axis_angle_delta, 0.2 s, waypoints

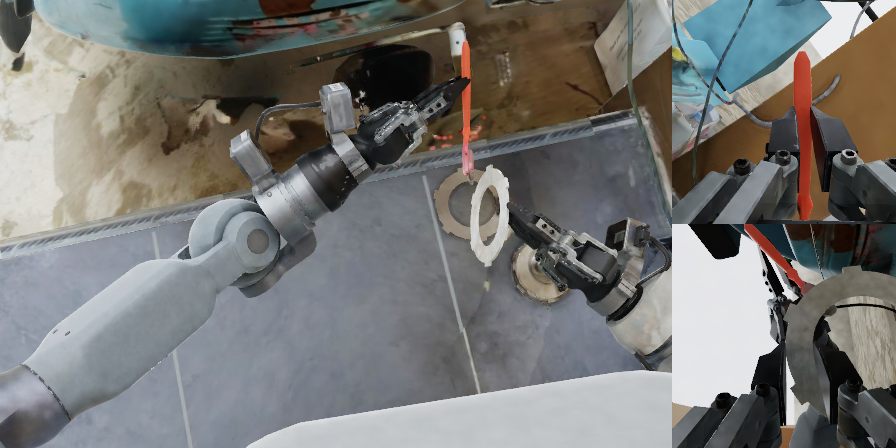R 284 -186 321, 70 69 17, 4 20 -98, 19. L 421 -147 362, 42 -89 19, -56 -9 82, 9. Camera 114 31 1194, 21 -3 -98, -15 -99 0

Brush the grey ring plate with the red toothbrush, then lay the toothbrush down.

right position: -0.1 -0.1 -0.1; rotation: -0.58 0.56 0.59 0.3; gripper: 0.0
left position: 0.1 -0.7 0.1; rotation: -0.95 0.23 0.21 1.0; gripper: 0.5
